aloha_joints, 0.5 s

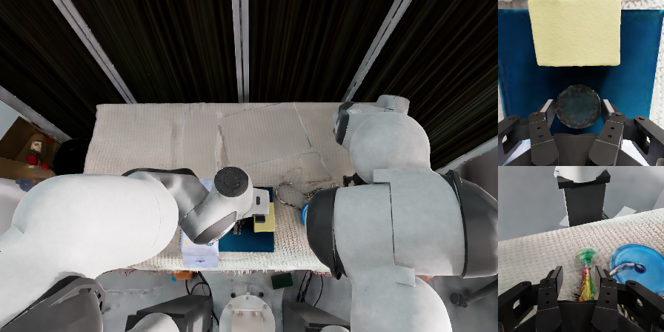R joints 28 43 -41 -108 20 91 119, 404 -322 74, -74 10 -67, 17 99 -3, 40. L joints 8 12 -34 -153 21 162 -2, 355 48 44, -1 0 -100, -100 -5 1, 55. Camera 185 6 879, 38 2 -93, 6 -100 1
[0.148, 0.210, -0.588, -2.675, 0.361, 2.822, -0.031, 0.65, 0.491, 0.749, -0.722, -1.893, 0.344, 1.586, 2.074, 0.47]

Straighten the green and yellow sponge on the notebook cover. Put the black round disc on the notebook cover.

[0.126, 0.212, -0.576, -2.675, 0.392, 2.829, -0.074, 0.18, 0.453, 0.773, -0.686, -1.856, 0.369, 1.579, 2.044, 0.47]
